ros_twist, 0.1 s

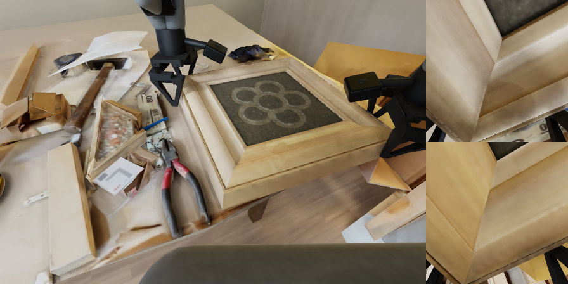R 346 -254 27, 10 6 -99, 98 -17 8, 90. L 490 134 29, -10 -4 -99, -98 17 9, 90. Base. Camera 65 60 303, 69 0 -72, -1 -100 0

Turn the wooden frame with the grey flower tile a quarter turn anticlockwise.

right_twist: {linear: {x: 0.025, y: -0.006, z: 0.002}, angular: {x: 0.00, y: 0.00, z: 0.20}}
right_gripper: {position: 0.090}
left_twist: {linear: {x: -0.040, y: 0.017, z: 0.003}, angular: {x: -0.03, y: 0.00, z: 0.19}}
left_gripper: {position: 0.089}
cmd_vel: {linear: {x: 0.000, y: 0.000}, angular: {z: 0.00}}
